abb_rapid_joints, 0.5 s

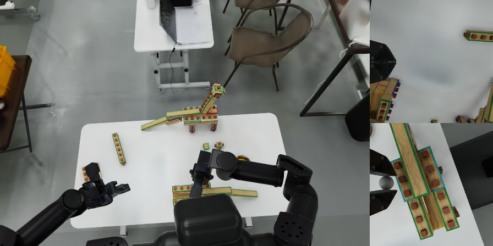R joints -55 -34 83 -109 35 4 86, 324 -41 204, -1 0 -100, 34 94 0, 23. L joints -73 94 -106 -123 134 22 25, 308 297 232, 27 -36 -89, 31 -84 44, 0. Camera 7 38 1464, 45 -2 -89, -7 -100 -1
T_ROB_R: MoveAbsJ [-54.6,-34.1,83.3,-109.3,35.3,4.1,86.0], vmax, fine, tool0;
T_ROB_R: g_MoveTo 23.1;
T_ROB_L: MoveAbsJ [-72.6,94.4,-106.0,-122.6,133.5,21.8,24.7], vmax, fine, tool0;
T_ROB_L: g_MoveTo 0.0;

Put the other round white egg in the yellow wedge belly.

T_ROB_R: MoveAbsJ [-56.6,-23.6,87.8,-104.6,36.8,-2.6,86.7], vmax, fine, tool0;
T_ROB_R: g_MoveTo 17.4;
